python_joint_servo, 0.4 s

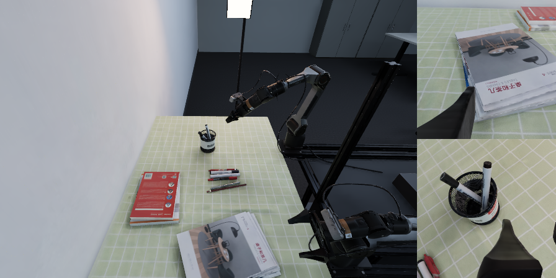R joints 15 76 -52 -36 38 72, 353 -285 184, 61 -24 -75, -55 -82 -19, 41. L joints 3 1 1 -6 23 4, 169 301 125, 94 3 -33, 3 -100 0, 100. Camera 440 643 771, 2 -79 -61, -100 -3 1
right.servo_j([0.257, 1.323, -0.913, -0.624, 0.671, 1.265])
right.gripper.move(0.041)
left.servo_j([0.060, 0.010, 0.014, -0.109, 0.408, 0.073])
left.gripper.move(0.100)

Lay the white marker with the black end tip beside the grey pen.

right.servo_j([0.293, 1.559, -1.086, -0.820, 0.728, 1.552])
right.gripper.move(0.040)
